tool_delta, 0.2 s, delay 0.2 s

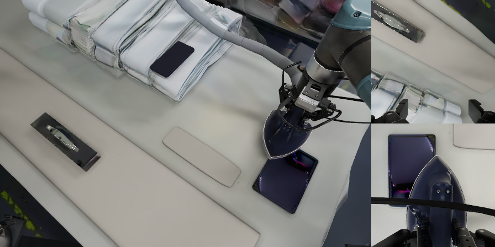R 284 541 344, 0 100 0, -80 0 60, 32. L -609 256 404, 3 87 49, -100 -1 6, 88. Camera 686, -3 85 52, 100 4 0

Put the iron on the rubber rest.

R575428526500500502468
